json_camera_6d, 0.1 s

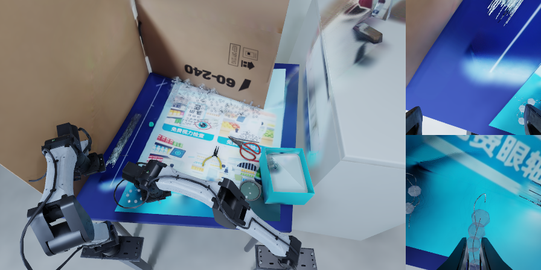R -174 234 952, -8 47 88, 97 -18 18, 12. L -413 140 914, -7 44 89, 93 -29 21, 84. Camera 972, 1 -57 -82
{"right": {"position": [-0.174, 0.234, 0.952], "rotation": [-0.239, -0.868, 0.436, 0.968, -0.176, 0.180], "gripper": 0.012}, "left": {"position": [-0.413, 0.140, 0.914], "rotation": [-0.350, -0.851, 0.392, 0.934, -0.286, 0.214], "gripper": 0.084}}

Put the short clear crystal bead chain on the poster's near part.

{"right": {"position": [-0.172, 0.257, 0.981], "rotation": [-0.245, -0.851, 0.464, 0.969, -0.200, 0.145], "gripper": 0.007}, "left": {"position": [-0.413, 0.140, 0.914], "rotation": [-0.350, -0.851, 0.392, 0.934, -0.286, 0.214], "gripper": 0.084}}
